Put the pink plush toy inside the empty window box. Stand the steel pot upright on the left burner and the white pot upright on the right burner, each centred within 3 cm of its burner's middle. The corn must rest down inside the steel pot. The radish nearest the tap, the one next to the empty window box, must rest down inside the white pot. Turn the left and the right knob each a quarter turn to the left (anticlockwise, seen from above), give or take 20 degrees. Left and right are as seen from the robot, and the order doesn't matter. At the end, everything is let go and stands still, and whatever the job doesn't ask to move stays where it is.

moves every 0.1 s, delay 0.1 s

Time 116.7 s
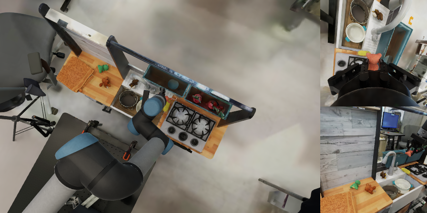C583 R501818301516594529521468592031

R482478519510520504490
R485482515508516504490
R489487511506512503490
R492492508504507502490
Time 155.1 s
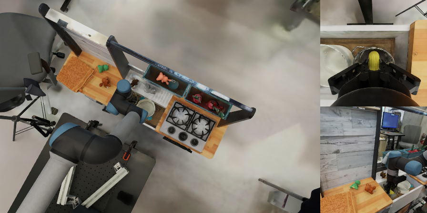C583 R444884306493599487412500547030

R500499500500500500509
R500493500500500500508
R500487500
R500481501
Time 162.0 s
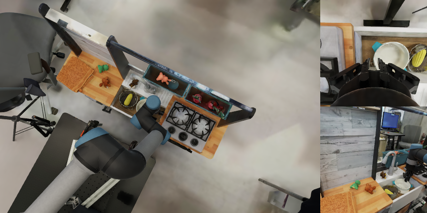C583 R488874286498600493410502544026

R497509498
R497509498
R497508498
R498508498
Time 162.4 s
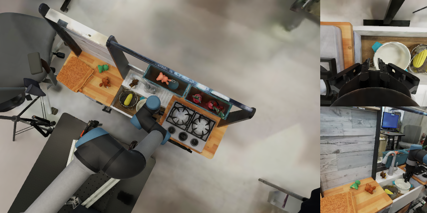C583 R488876286498600493410502544026

R498508498
R498508498
R497508497
R497508497
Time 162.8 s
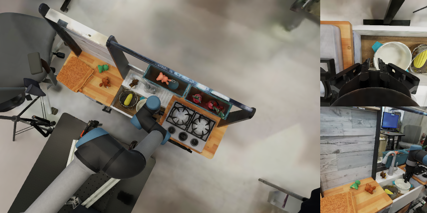C583 R488877286498600493410502544026

R497508497
R497508498
R497507498
R498506498
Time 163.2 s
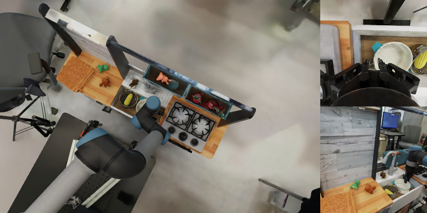C583 R488878286498600493410502544026

R497505498
R498505498
R497504498
R498504498
R497504498
R497504498
R497504498
R497504498
R497504498
R498504498
R498503499
R499502500
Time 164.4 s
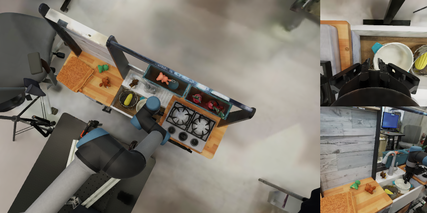C583 R487879285498600493410501544026

hold
hold
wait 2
R500500500500500500474
R500500500500500500474
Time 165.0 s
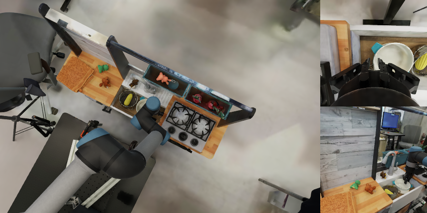C583 R487879285498600493410501544026

R500500500500500500474
hold
R500500500500500500485
R500500500500500500491
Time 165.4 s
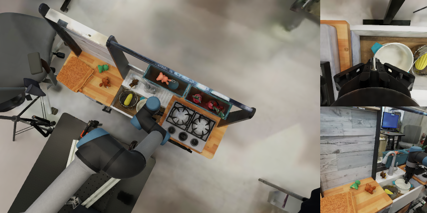C583 R487879285498600493410501544009

R500500500500500500491
R500500500500500500491
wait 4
R499494499
R499488498501501500491
R499482497
R499478496
R501475496501502500492
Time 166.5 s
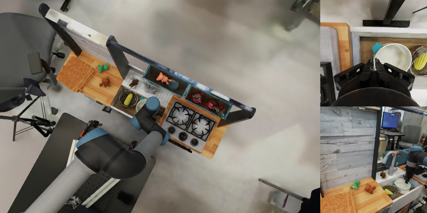C583 R487878285498600493410501544008

R501473496
R502472496501503499492
R502471497501503499492
R502476498
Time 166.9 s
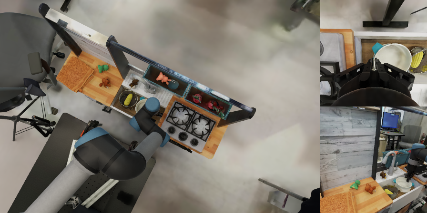C583 R486872283497600493411501545008

R502476498
R502476499502503499492
R503474499502503499492
R503473499502504499492
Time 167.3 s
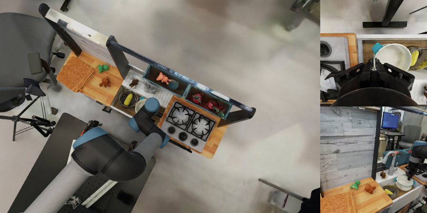C583 R486867283498600494412501547008

R503472499502504499492
R503471499502504499492
R503471499502504499492
R503471498502504499492
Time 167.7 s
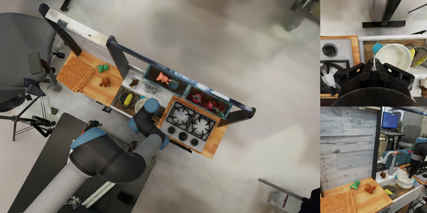C583 R486862282498600495413501550008

R503476499502503499492
R503476499502503499492
R503476499502503499492
R503474499502503499492
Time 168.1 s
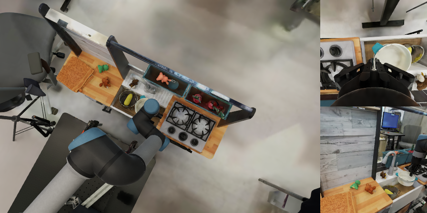C583 R487856282499600497415500552008

R503473499502503499492
R503472499502504499492
R503472499502504499492
R502471498502504499492
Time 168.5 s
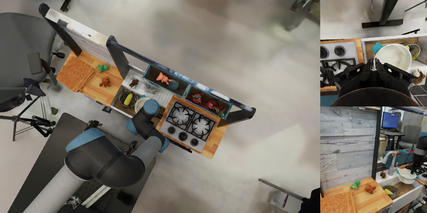C583 R487851281499600498416500554008

R502471498502504499492
R502476499501503499492
R502482499
R502488500
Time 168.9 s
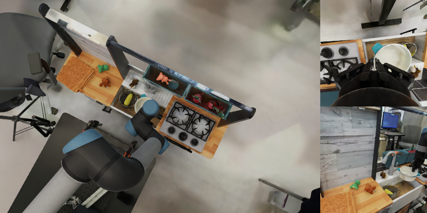C583 R487846281500600499418500557008

R502492500
R502494500
R502495500
R502496500
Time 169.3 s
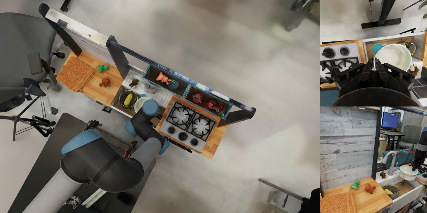C583 R487844281500600499418500557008

R502496500
R502497500
R501498500
hold
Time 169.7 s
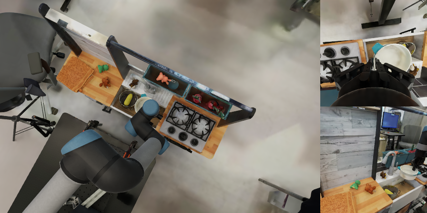C583 R487843281500600499418500557008

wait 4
R510501500
R537502498
R576503492501500501492
R618504481
R604504482
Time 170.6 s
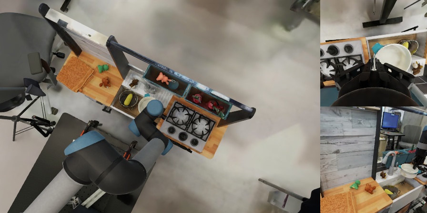C583 R496843280500600500418500558008

R629502468501500502492
R597502472
R619500457501500502492
R634497440502500502492
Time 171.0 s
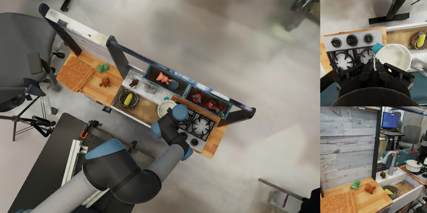C583 R524842275499600501418499558008

R609498448
R614495437
R602494435
R584495442
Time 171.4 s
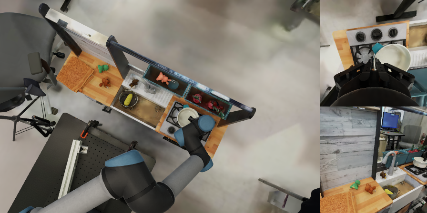C583 R553841262498600502418497558008

R559497457
R535500473
R517502485
R507504493
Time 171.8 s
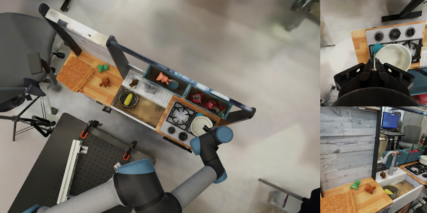C583 R570839251498600502418497558008

R502504497
R500505498
R499505499
R498505499
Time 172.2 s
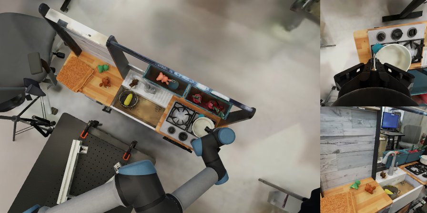C583 R571839250498600502418497558008

R498504500
R498503500
R499502500
hold
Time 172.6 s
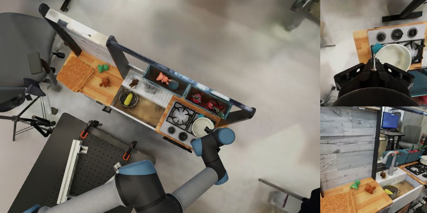C583 R571840249498600502418497558008

hold
R500503501
R500506502
R501507503
R501508503
R501508504
R500508504
